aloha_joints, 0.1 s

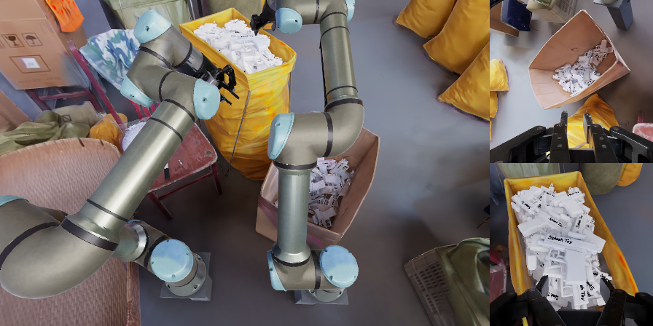R joints 93 -53 32 -100 -79 164, 831 -23 877, 50 21 -84, 38 -92 0, 72. L joints 64 -108 96 -107 -111 -60, 429 82 879, 23 -51 -83, -43 71 -56, 24. Camera -189 7 1419, 57 3 -82, 4 -100 -2
[1.117, -1.880, 1.683, -1.864, -1.946, -1.055, 0.27, 1.622, -0.927, 0.564, -1.750, -1.383, 2.863, 0.82]

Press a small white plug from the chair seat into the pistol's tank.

[1.117, -1.880, 1.683, -1.864, -1.946, -1.055, 0.27, 1.621, -0.941, 0.582, -1.761, -1.380, 2.863, 0.82]
